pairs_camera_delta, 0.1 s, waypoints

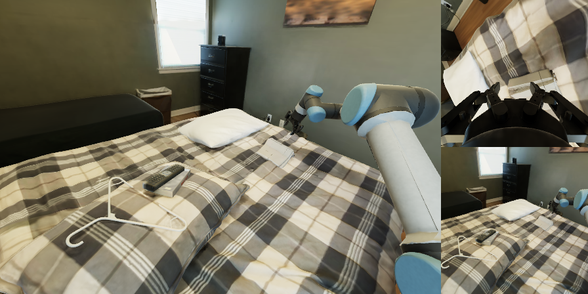R 431 -115 1154, -18 59 79, 29 80 -53, 72. Camera 685, 5 -86 -51

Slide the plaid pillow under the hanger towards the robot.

position x=-1 y=+0 z=+0 rotation rx=+0.2 ry=-0.3 rz=-0.1 grip=+1
